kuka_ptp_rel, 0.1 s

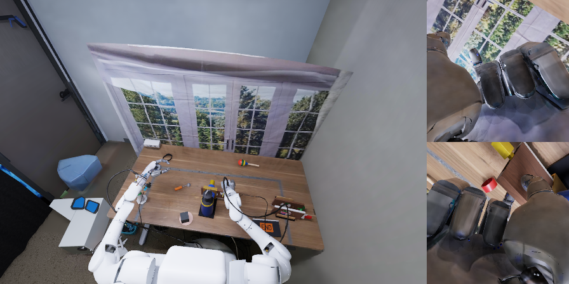R joints -38 -36 -44 -124 -75 -36 62, 527 -115 129, 2 -10 -100, -99 14 -3, 10, tips -40 -159 223, -38 -176 223, -17 -148 123, 4 -150 118, 19 -160 112. L joints 60 48 -2 -93 -18 -18 -12, 598 266 302, 29 -89 -34, 95 31 -1, 31, tips -69 139 224, -69 180 224, -34 144 124, -13 145 122, 3 152 113. Camera -98 -29 1280, 69 1 -72, 5 -100 4

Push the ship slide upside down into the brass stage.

R: PTP_REL {A1 0.25, A2 0.42, A3 -0.33, A4 0.24, A5 -0.42, A6 -0.15, A7 0.26}
R: GRIP(0.0)
L: GRIP(33.8)
